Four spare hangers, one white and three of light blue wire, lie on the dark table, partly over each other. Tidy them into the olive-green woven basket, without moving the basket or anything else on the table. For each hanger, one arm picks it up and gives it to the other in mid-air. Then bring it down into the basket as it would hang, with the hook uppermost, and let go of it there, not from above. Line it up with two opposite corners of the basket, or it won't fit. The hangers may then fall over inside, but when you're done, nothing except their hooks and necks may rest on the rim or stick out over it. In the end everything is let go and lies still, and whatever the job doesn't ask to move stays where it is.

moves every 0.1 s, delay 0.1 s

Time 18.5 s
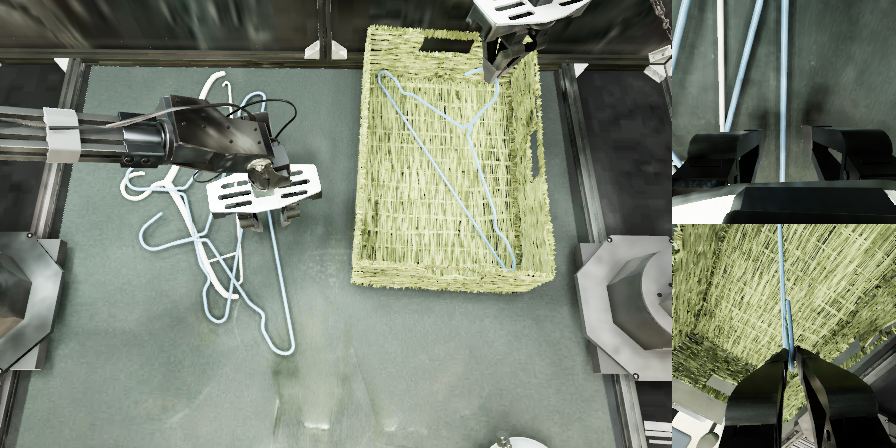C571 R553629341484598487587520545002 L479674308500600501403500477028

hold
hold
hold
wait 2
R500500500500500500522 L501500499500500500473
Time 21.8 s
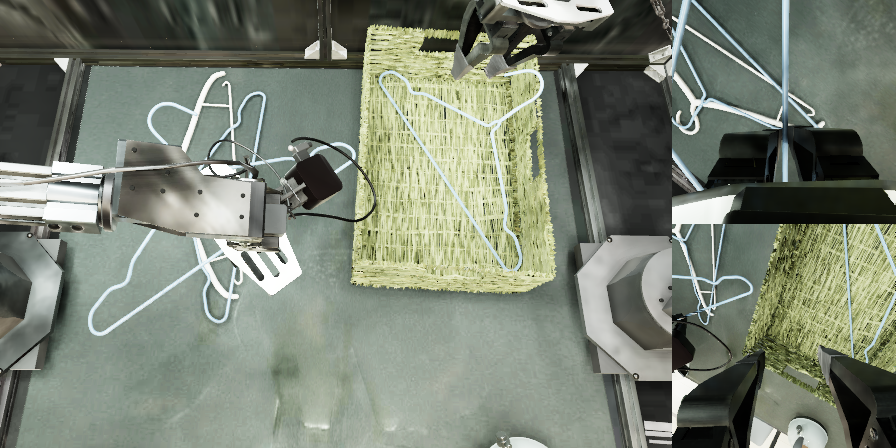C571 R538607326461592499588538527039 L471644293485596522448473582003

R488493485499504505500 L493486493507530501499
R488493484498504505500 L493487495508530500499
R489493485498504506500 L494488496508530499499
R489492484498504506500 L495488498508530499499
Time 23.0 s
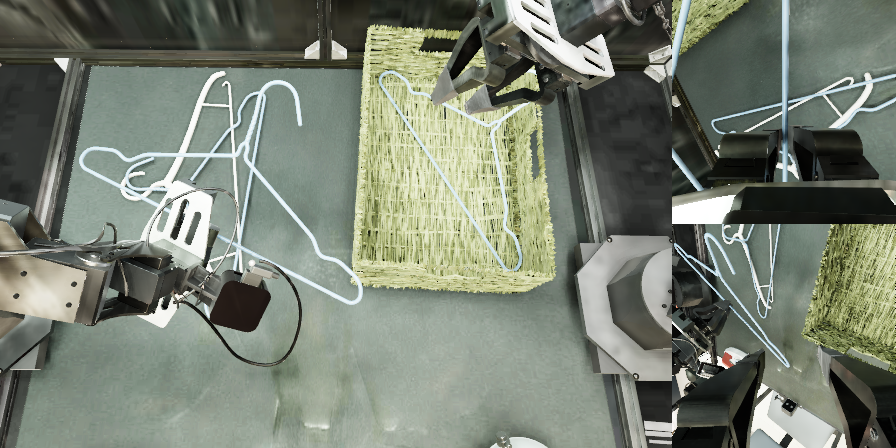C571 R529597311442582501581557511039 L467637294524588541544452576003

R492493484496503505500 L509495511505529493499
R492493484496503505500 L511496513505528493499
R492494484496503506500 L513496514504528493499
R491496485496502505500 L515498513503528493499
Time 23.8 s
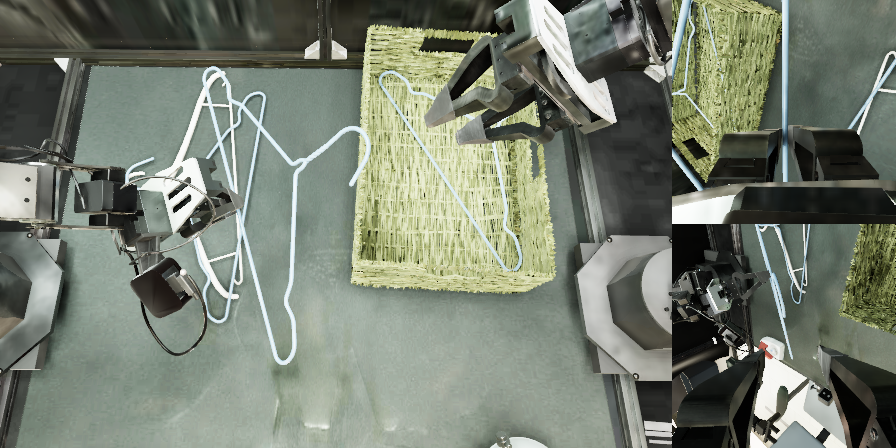C571 R525592301431572499572569500039 L476636303560578517576438517003

R488510497 L520501510495517493499
R491509499 L518500508494511494499
R493509500 L516497506494506495499
R495507500 L511497503495502497499
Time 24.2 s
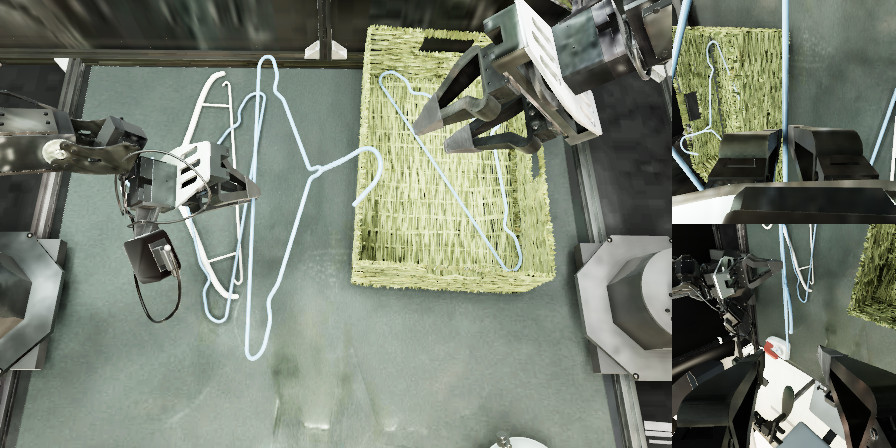C571 R523593300430571499571570499039 L481637306567574500574433498003

R496508501 L508497501496500498499
R496508501 L506498501497499499499
R496507501 L506498501
R497505500 L505498502
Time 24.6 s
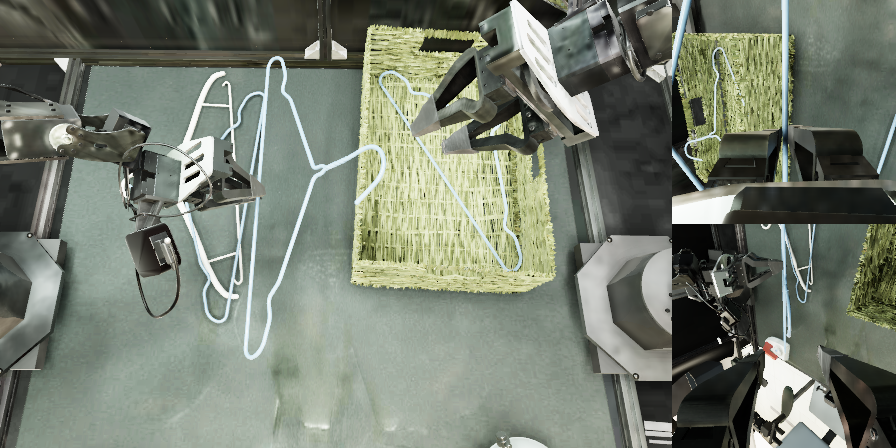C571 R523594300430572499572570499039 L481636306568574498574432498003

R498503500 L505497502
L504499502
L502500501
hold
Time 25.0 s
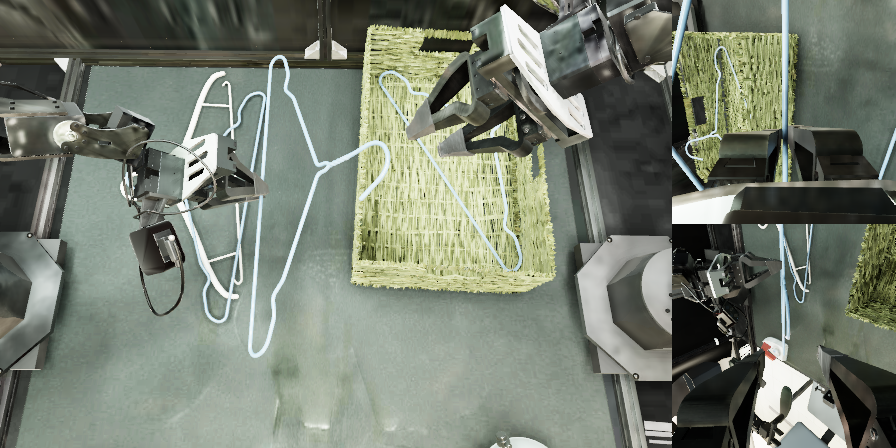C571 R522595300431572499572569499039 L482636306568573498573432499003

hold
hold
R497502500
R495505501
R490511501500500501490
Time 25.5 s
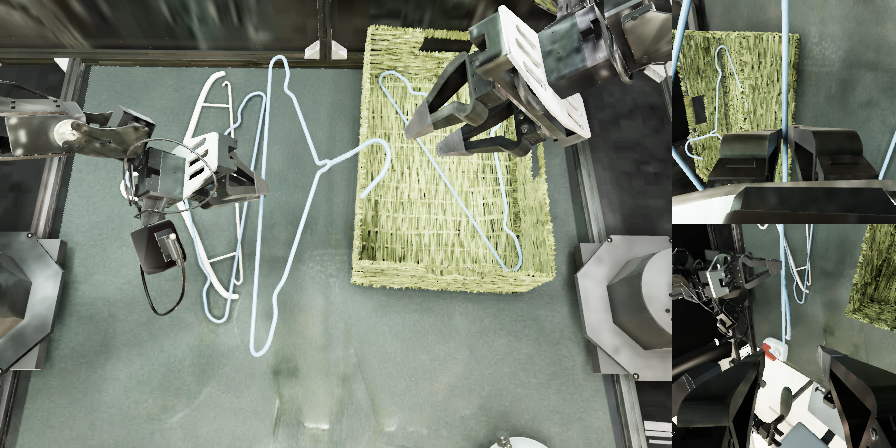C571 R522595300431572499572569499039 L483636307568573498573432500003

R487515501500499501490
R485518500500499500481
R484518499501499500486
R487515499501499500492
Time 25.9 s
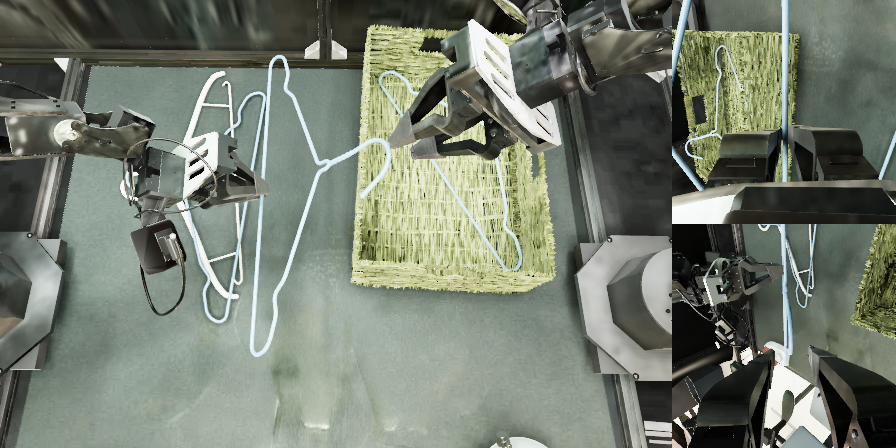C571 R517599301430572499572570498021 L483636307568573498573432500003

R491511499
R496506500
R499504500
hold
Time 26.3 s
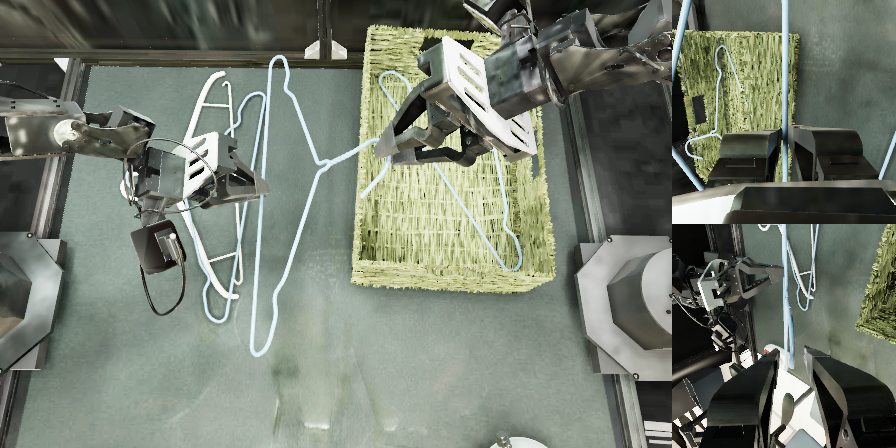C571 R514603301430571499571570499016 L483636307568573498573432500003

R501502499
hold
hold
hold
hold
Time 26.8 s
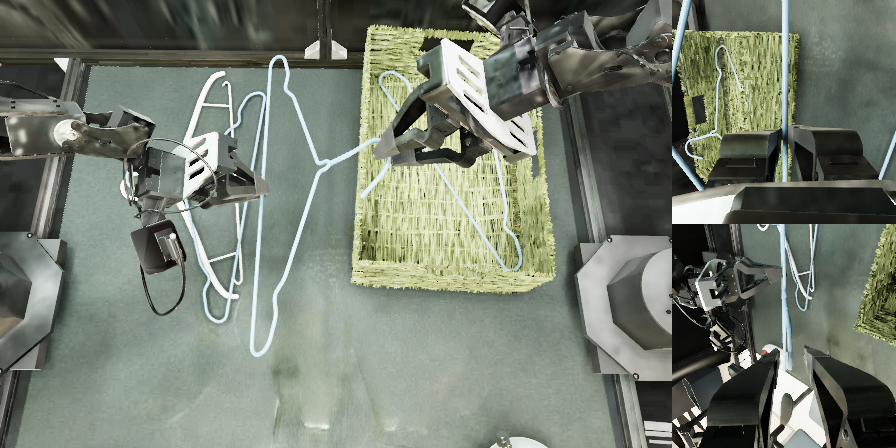C571 R514603301430572499572570499016 L483636307568573498573432500003

hold
hold
hold
R500499500500500500484
R500499500500500500484
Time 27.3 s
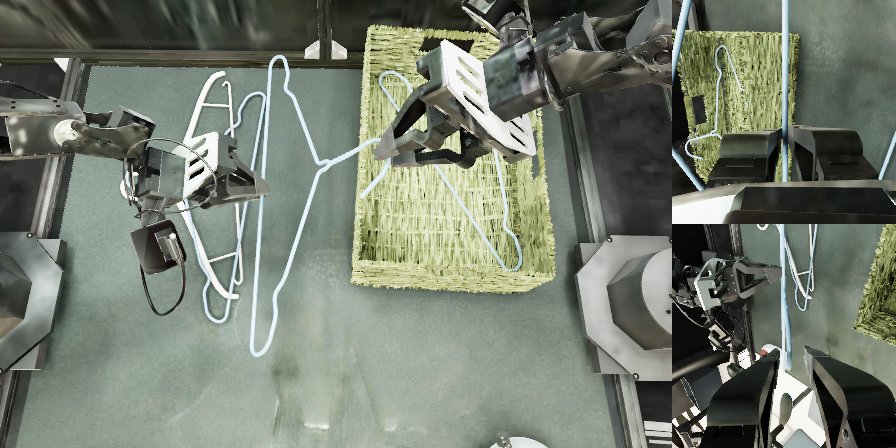C571 R514603301430572499572570499005 L483636307568573498573432500003

R500499500500500500495
hold
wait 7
L500499500500500500527
L500500499500500500527
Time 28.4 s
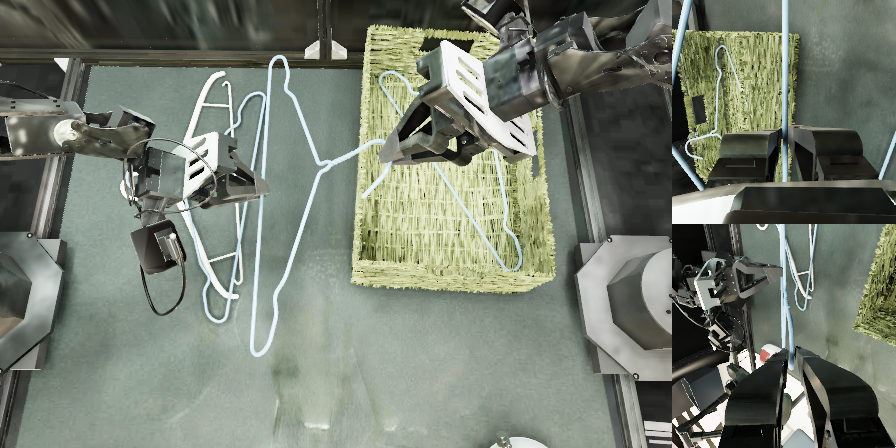C571 R514603301430572499572570500003 L483636307568573498573432500006

L500499500500499499519
hold
hold
hold
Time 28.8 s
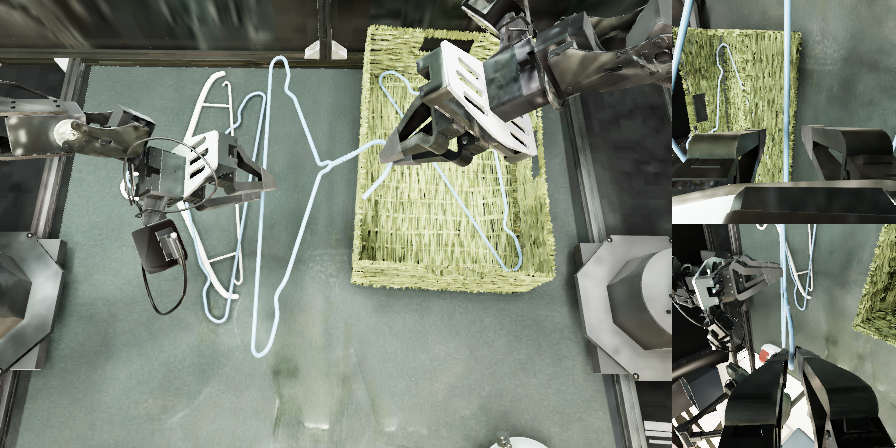C571 R514603301431572499572569500003 L483636307569573498573431500028

hold
R500500501 L496498499
R500499501 L492494499
R505498505500499498498 L486495503502503504500
R510495510500497496498 L481498508504505507500
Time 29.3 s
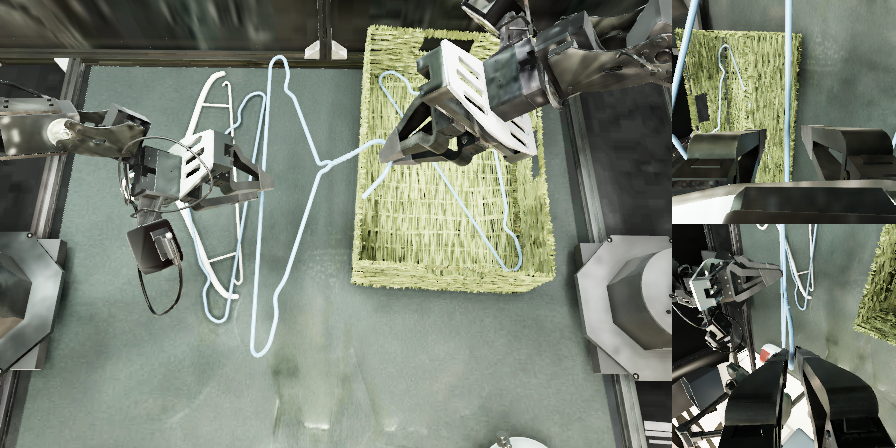C571 R514603300431572498572569500003 L481634306568573498573432499028

R520491521500494491498 L477508518506508513500
R527488530501492487498 L476514525508511517500
R536487537501489483498 L475527534510515522500
R542485540501486481498 L474537538511517526500
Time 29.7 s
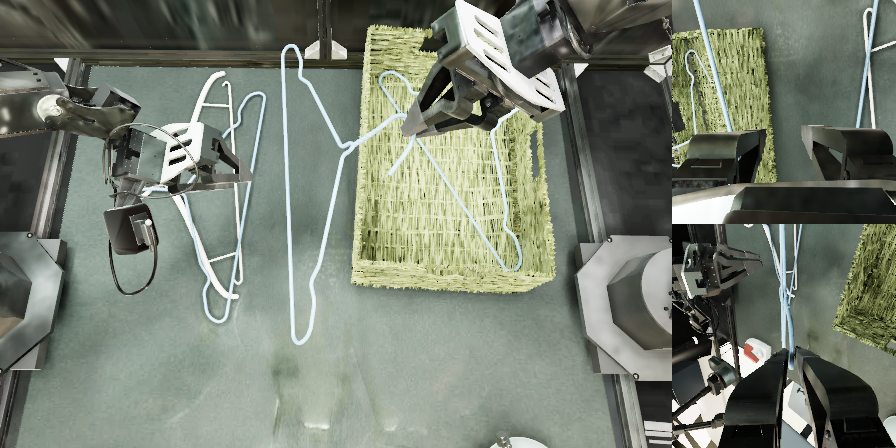C571 R522598309441581493580559510003 L473639313552585497584448484028

R545486540502485479498 L470541541509518529500
R546488539503485478498 L466540542507518530500
R545493534505484478498 L464538541505516528500
R545496531506484478498 L463538539504515526500
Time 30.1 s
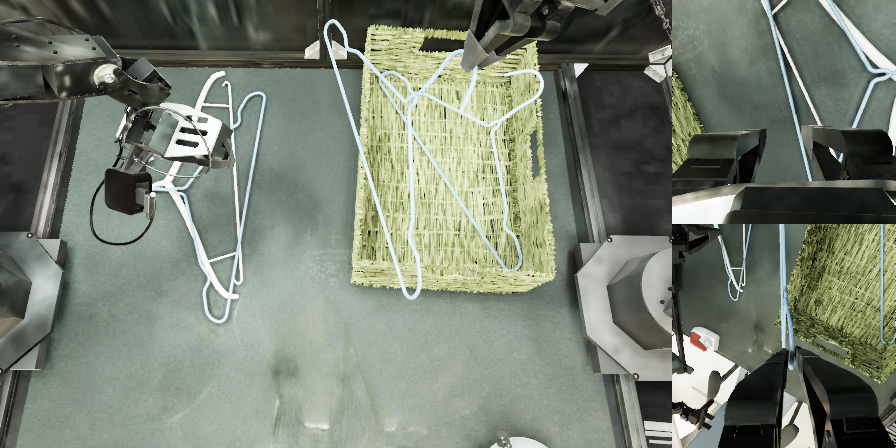C571 R536594321462592488588540527003 L463652325524597497591476465028

R539498525506486481498 L469534531503512520500
R535500521505489483498 L475530524502510516500
R526501514503493488498 L485522515501507510500
R519502510502495491498 L492517509501505505500
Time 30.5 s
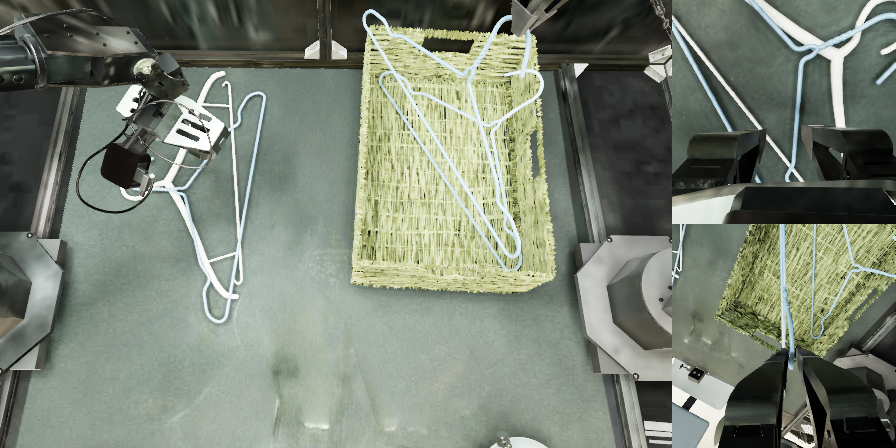C571 R548593329484598491587519545003 L454664334502600499589498454028

R512502505501498495498 L497509505501503502500
R507502503500499497498 L498504503
R505501501 L497502502
R504502500 L497502502
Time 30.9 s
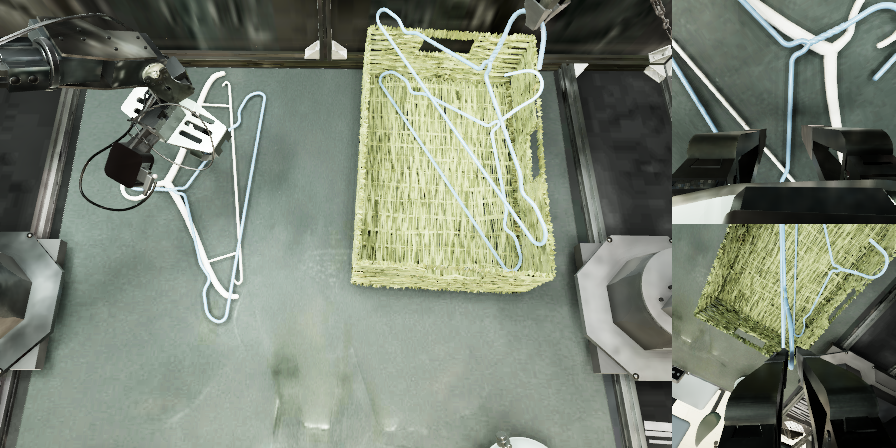C571 R551593331489599492586513548003 L454666336500600499588500453028

R503501501 L496502501
R503501500 L497502501
R503501501 L498501501
R502501501 L498501501
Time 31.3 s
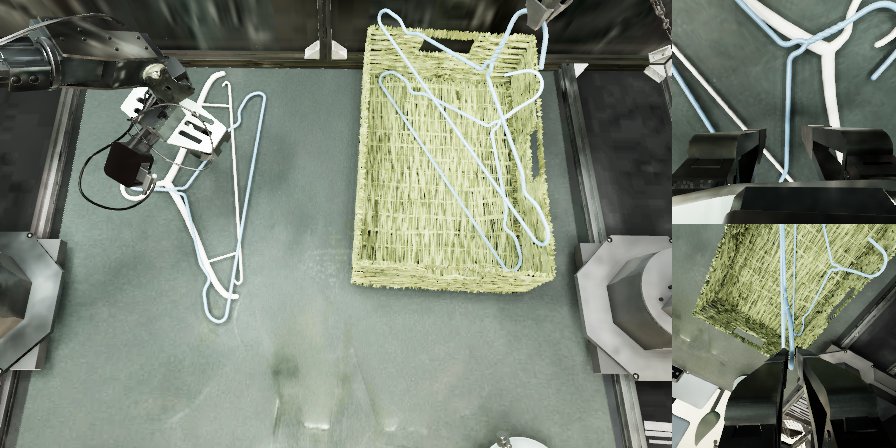C571 R551593331490599492587513548003 L453667336499600499588501452028

R501502500
hold
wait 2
R501502498 L500502501
R501504498501500499498 L499505501
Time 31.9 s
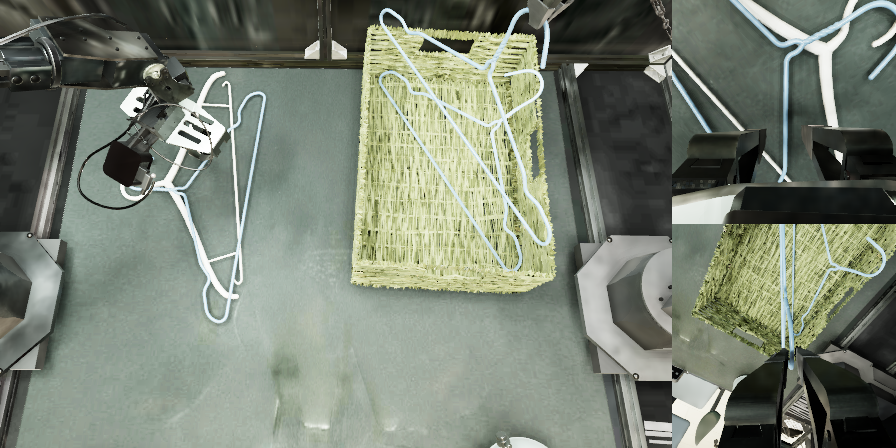C571 R552594331490599492587513548003 L453667336498600499587501451028

R501508497 L499510501
R500511496502500499498 L498514501
R500513495 L497517500
R499515495 L497516499
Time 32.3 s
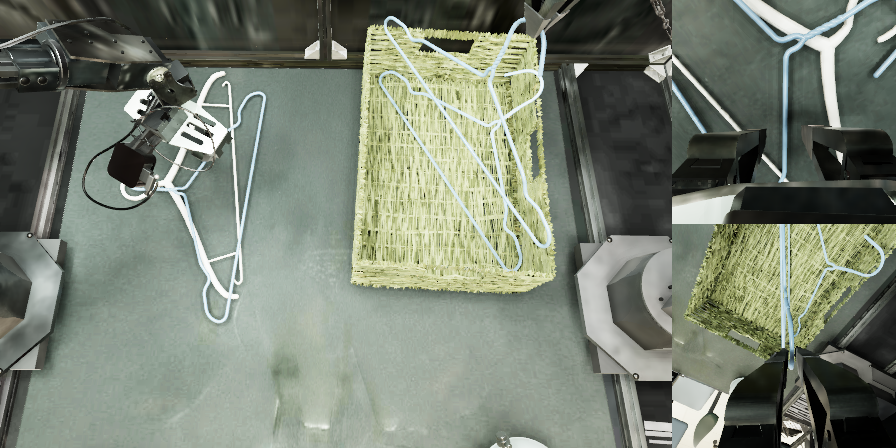C571 R552597331492599492587511548003 L453670337499600500587501451028

R500517496 L497513498
R500520498 L497510498
R502525499500499502498 L497508498
R504529500499500504498 L497506498
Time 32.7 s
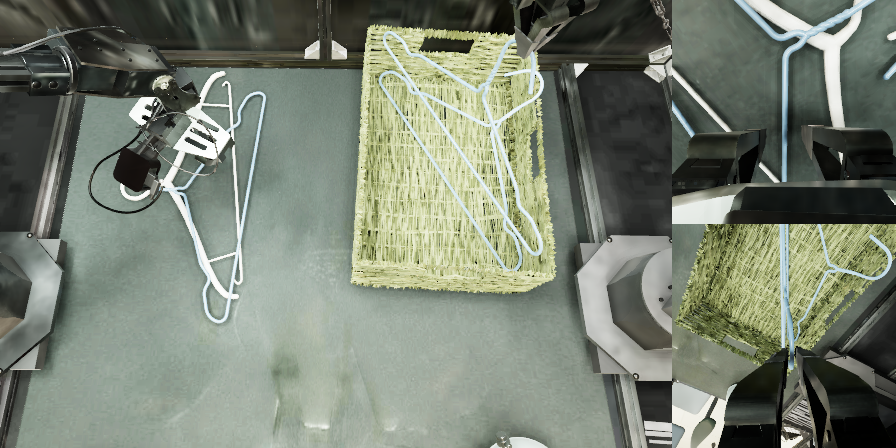C571 R552606330492599492587511548003 L453674337499600500587501451028

R506533501498500505498 L497504497
R507535503498501505498 L496503497
R506534503499501505498 L497502497
R505533502499501505498 L497502498
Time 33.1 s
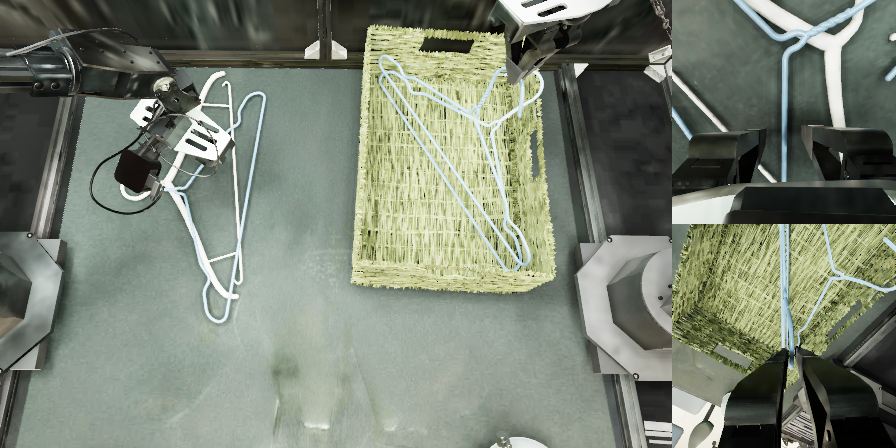C571 R555619331488599489586516548003 L453674337499600500587501451028

R504526501499501504498 L497502498
R503521500499500503498 L498501498
R501512499
R500507500
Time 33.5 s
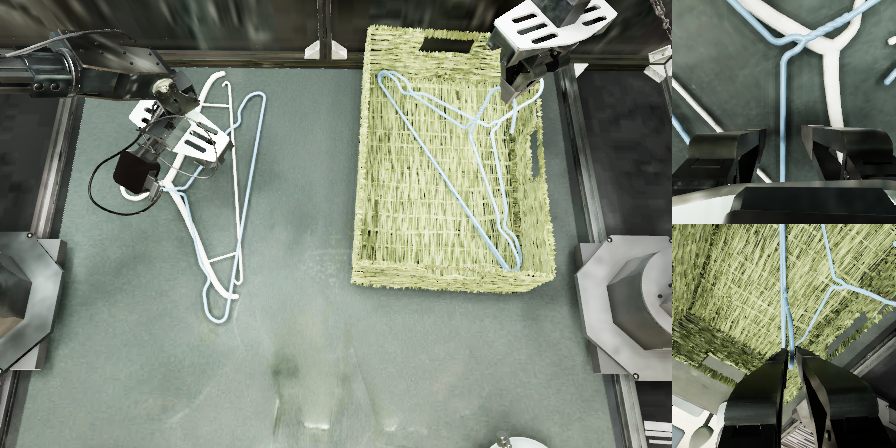C571 R556627332485598488586519548003 L452675337499600499587501451028

R500502499
hold
hold
hold
